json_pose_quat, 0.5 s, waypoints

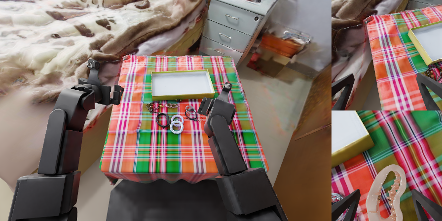R 526 -180 31, 46 -20 -86, -42 -91 -1, 81. L 576 240 125, 77 -19 -61, -24 -97 0, 99. Base. Camera 217 25 568, 50 0 -86, 0 -100 0
{"right": {"position": [0.526, -0.180, 0.031], "rotation": [0.050, 0.942, -0.212, 0.257], "gripper": 0.081}, "left": {"position": [0.576, 0.240, 0.125], "rotation": [0.053, 0.892, -0.110, 0.436], "gripper": 0.099}, "base": [0.000, 0.000, 0.000]}

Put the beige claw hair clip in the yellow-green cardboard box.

{"right": {"position": [0.525, -0.180, 0.029], "rotation": [0.052, 0.942, -0.211, 0.254], "gripper": 0.060}, "left": {"rotation": [0.057, 0.892, -0.109, 0.435]}}
